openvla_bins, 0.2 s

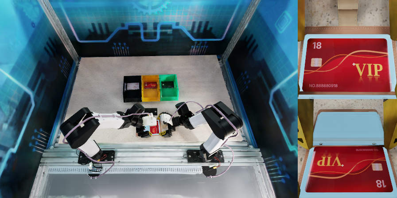R 66 167 971, -87 30 39, -7 -86 50, 90. L 6 170 968, 65 35 67, 5 87 -50, 88. Camera 942, -1 -50 -86

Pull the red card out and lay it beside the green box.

128 128 128 128 128 128 247 128 128 128 128 129 127 242
